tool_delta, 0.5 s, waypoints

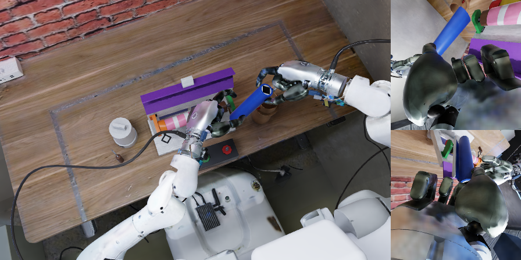R 193 927 397, -79 54 -29, 37 4 -93, 36, tips 41 -138 241, 41 -188 242, 32 -140 150, 53 -143 142, 67 -149 120. L 121 980 372, 86 38 34, -35 -3 93, 56, tips -12 134 241, -11 202 239, 4 149 142, 22 153 132, 41 163 118. Camera 1357, 0 95 30, 100 0 0

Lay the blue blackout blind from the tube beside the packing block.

R499498499501499500464t500500500i500501500 L500500500500500500503t500501500i500500500
